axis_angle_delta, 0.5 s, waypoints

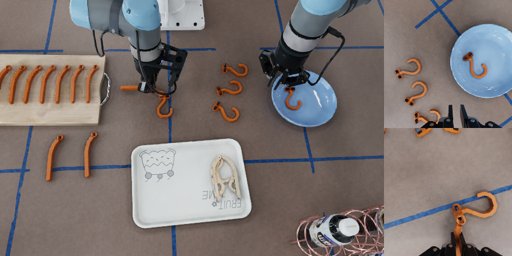R 362 -57 28, 0 0 -100, 94 -34 0, 10. L 421 281 127, 0 0 -100, 62 78 0, 17. Camera 857 -12 814, -41 8 -91, 7 100 6

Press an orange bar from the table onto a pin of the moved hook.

right position: 0.0 0.0 -1.4; rotation: -0.19 0.11 -0.98 0.1; gripper: 0.0
left position: 0.0 0.0 0.0; gripper: 1.6
